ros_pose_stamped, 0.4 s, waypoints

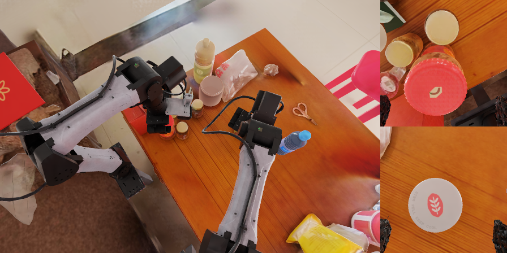R 451 71 151, 42 20 -89, 40 -91 -1, 90. L 222 249 168, 6 -8 -100, -55 -83 3, 91. Camera 152 -1 796, 19 27 -94, 82 -57 0
right_pose: {position: {x: 0.4505, y: 0.0711, z: 0.1513}, orientation: {x: -0.951, y: -0.199, z: -0.232, w: 0.056}}
right_gripper: {position: 0.0898}
left_pose: {position: {x: 0.2222, y: 0.2493, z: 0.1679}, orientation: {x: 0.956, y: -0.288, z: 0.040, w: 0.027}}
left_gripper: {position: 0.0909}

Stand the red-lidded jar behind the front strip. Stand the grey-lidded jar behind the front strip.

right_pose: {position: {x: 0.4515, y: 0.0757, z: 0.1389}, orientation: {x: -0.952, y: -0.200, z: -0.228, w: 0.049}}
right_gripper: {position: 0.0892}
left_pose: {position: {x: 0.2169, y: 0.2549, z: 0.1675}, orientation: {x: 0.956, y: -0.291, z: 0.038, w: 0.014}}
left_gripper: {position: 0.0914}
